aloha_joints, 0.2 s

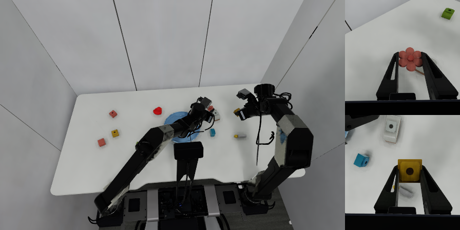R joints -6 97 -76 39 19 -28, 348 -309 131, 50 27 -82, 47 -88 0, 31. L joints -54 145 -109 -17 8 -2, 422 -187 76, 68 -66 -33, -70 -71 0, 37. Camera -151 44 878, 56 -3 -83, -7 -100 -1
[-0.934, 2.531, -1.910, -0.305, 0.140, -0.043, 0.38, -0.096, 1.685, -1.325, 0.688, 0.328, -0.492, 0.32]

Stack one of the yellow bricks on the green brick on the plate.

[-0.966, 2.626, -2.093, -0.209, 0.167, -0.056, 0.23, -0.096, 1.685, -1.325, 0.688, 0.328, -0.492, 0.19]
